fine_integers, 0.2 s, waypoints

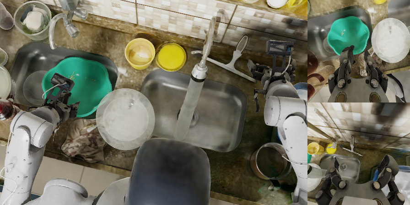R 554 -235 305, 78 14 -61, 17 -99 -1, 121. L 325 360 137, 58 -15 -80, -21 -98 3, 27. Camera 67 11 1407, 25 6 -97, 24 -97 0
55391,-23482,30529,-27364,-2205,-13499,12060,32535,35965,13723,28797,-2859,9596,2691

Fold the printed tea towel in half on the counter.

55391,-23481,30529,-27364,-2205,-13499,12060,27087,37219,10723,30259,-2762,5510,2695
